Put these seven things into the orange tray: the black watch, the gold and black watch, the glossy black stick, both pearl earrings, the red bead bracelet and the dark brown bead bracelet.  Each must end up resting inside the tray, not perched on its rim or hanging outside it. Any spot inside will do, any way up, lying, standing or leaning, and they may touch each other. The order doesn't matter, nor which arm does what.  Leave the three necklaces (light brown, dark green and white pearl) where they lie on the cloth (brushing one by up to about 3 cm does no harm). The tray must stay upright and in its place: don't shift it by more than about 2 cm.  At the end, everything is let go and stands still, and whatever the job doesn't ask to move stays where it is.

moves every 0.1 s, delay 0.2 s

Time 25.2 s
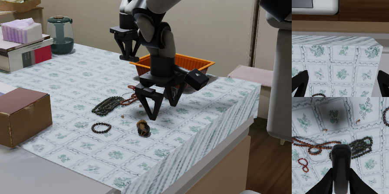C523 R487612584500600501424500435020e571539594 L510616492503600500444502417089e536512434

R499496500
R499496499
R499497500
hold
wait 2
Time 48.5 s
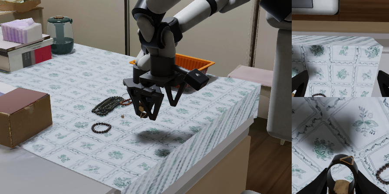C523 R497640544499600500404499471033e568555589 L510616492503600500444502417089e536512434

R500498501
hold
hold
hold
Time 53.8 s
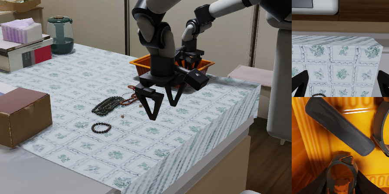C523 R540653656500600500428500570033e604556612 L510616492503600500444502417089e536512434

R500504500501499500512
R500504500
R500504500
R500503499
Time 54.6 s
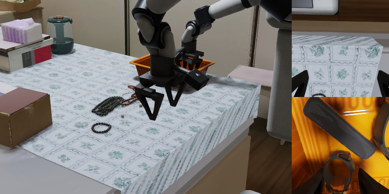C523 R540653656500600501428500569044e604557612 L510616492503600500444502417089e536512434

hold
R500493500
R500486499
R497474495
R496463496500500500500
R492462490500498500481
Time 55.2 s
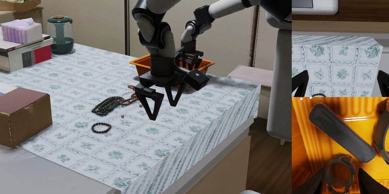C523 R539650654500600501427499568044e605554612 L510616492503600500444502417089e536512434

R490466485500497500481
R488475477499496499490
R486479475499495499500
R483484472499495499500
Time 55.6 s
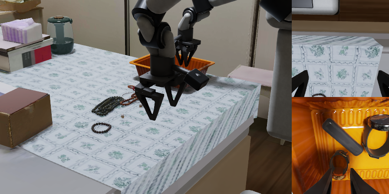C523 R534638648499600501423499564024e607548613 L510616492503600500444502417089e536512434

R482487469500495500500
R480492466499495500500
R478494465499494500500
R479496467499494499500
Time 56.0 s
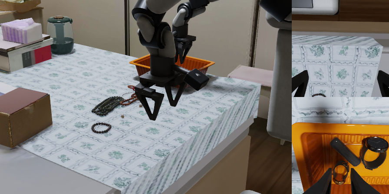C523 R527634638499600501418499558024e605545612 L510616492503600500444502417089e536512434

R480497466499493499500
R479497467500493500500
R479497467500493500500
R480497467500493499500
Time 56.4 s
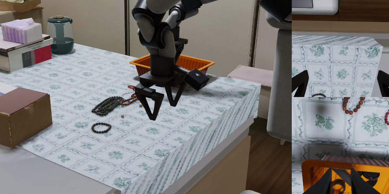C523 R519634625499600500414499550024e600546611 L510616492503600500444502417089e536512434

R480497467500493499500
R479497467500493499500
R479497467500493499500
R480498467501493499500
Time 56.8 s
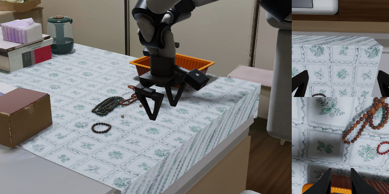C523 R511634612499600500409499542024e593548608 L510616492503600500444502417089e536512434

R481498469501493500500
R481498470500493499500
R481498470500493499500
R480498469500493499500
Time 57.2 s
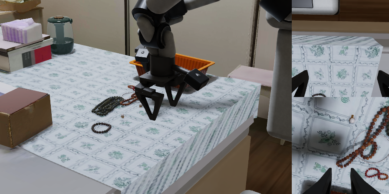C523 R503633599499600500405499532024e586550605 L510616492503600500444502417089e536512434

R480498467500493499500
R480499468501493499500
R481499467500493499500
R481499466500492499500
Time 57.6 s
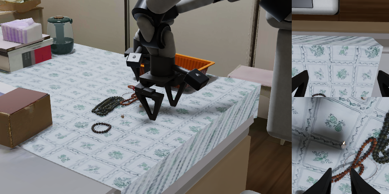C523 R494633587499600500403499523024e578551600 L510616492503600500444502417089e536512434

R481499467500493499500
R481501467500493499500
R481502466499493499500
R482504465499493499500
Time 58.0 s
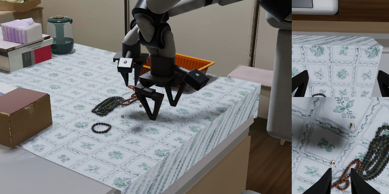C523 R486633575499600501401499514024e570553593 L510616492503600500444502417089e536512434

R481505466499494499500
R481508466500494499500
R483511468500494499500
R491508477499496499500
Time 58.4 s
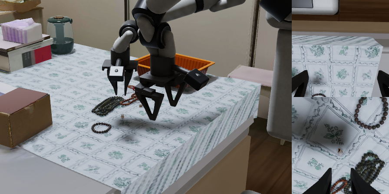C523 R478636563499600502400499505024e563556584 L510616492503600500444502417089e536512434

R494510484499497499500
R494512489
R495515491500498499500
R495510487499497500500
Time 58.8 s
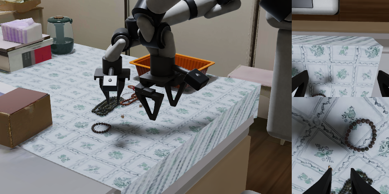C523 R475640557500600502400500501024e558558576 L510616492503600500444502417089e536512434

R495504491
R498505496
R499507499
R499508499
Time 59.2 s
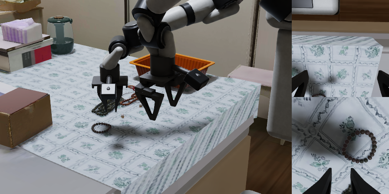C523 R474643553500600501400500498024e556560572 L510616492503600500444502417089e536512434

R499506499
R499505498499499500500
R499505498
R499505499
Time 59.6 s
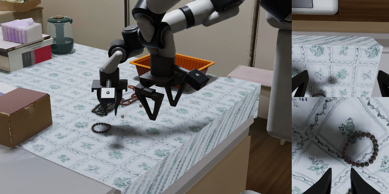C523 R473646553500600501400500497024e556561571 L510616492503600500444502417089e536512434

R499503499
R499501499
hold
hold
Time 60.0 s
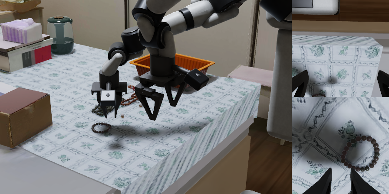C523 R473648553500600501400500497024e555562569 L510616492503600500444502417089e536512434

hold
R499505500
R498509500
R499515498
R498517497
R499516496
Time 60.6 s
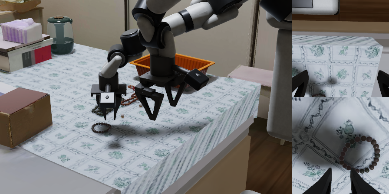C523 R472651554500600501400500497024e554563567 L510616492503600500444502417089e536512434

R500513496
R500509496
R501507497
R500503498500499500482
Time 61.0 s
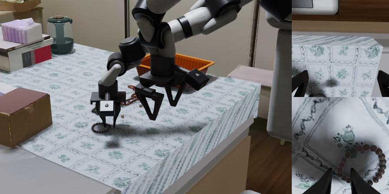C523 R472656553500600501400500497024e553564563 L510616492503600500444502417089e536512434

R501503498500500500482
R501503499500500500492e502505503
R500500500
R500500500500500500500
